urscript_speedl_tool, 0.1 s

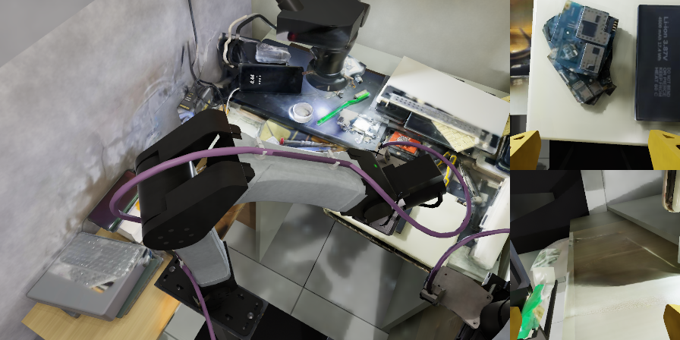R 325 584 99, 7 99 12, 63 -14 77, 93. L 212 614 329, 25 85 46, 86 2 -50, 69. Camera 868, 0 83 55, 100 0 0

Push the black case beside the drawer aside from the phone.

speedl(in_tool([0.000, 0.000, 0.000, 0.00, 0.00, 0.00]), a=5) # right
rq_move(0) # right
speedl(in_tool([-0.026, -0.074, -0.016, -0.03, -0.10, 0.03]), a=5) # left
rq_move(49) # left
